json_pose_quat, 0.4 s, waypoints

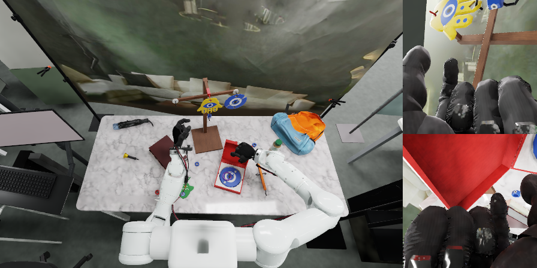R 458 -191 157, -9 20 -98, -72 -69 -8, 26, tips -24 -147 181, -18 -173 175, -14 -128 91, -2 -131 77, 6 -133 70. L 536 79 405, 13 -62 77, 98 18 -3, 23, tips -32 148 194, -15 167 190, -29 126 96, -17 127 82, -2 122 75. Camera -26 -5 1291, 49 2 -87, 1 -100 -1
{"right": {"position": [0.458, -0.191, 0.157], "rotation": [0.078, -0.915, 0.387, 0.080], "gripper": 0.026, "thumb": [-0.024, -0.147, 0.181], "index": [-0.018, -0.173, 0.175], "middle": [-0.014, -0.128, 0.091], "ring": [-0.002, -0.131, 0.077], "little": [0.006, -0.133, 0.070]}, "left": {"position": [0.536, 0.079, 0.405], "rotation": [0.721, 0.205, 0.266, -0.607], "gripper": 0.023, "thumb": [-0.032, 0.148, 0.194], "index": [-0.015, 0.167, 0.190], "middle": [-0.029, 0.126, 0.096], "ring": [-0.017, 0.127, 0.082], "little": [-0.002, 0.122, 0.075]}}

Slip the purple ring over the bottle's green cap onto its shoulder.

{"right": {"position": [0.399, -0.177, 0.070], "rotation": [0.118, -0.819, 0.532, 0.179], "gripper": 0.029, "thumb": [-0.023, -0.147, 0.181]}, "left": {"gripper": 0.026, "index": [-0.014, 0.167, 0.190]}}
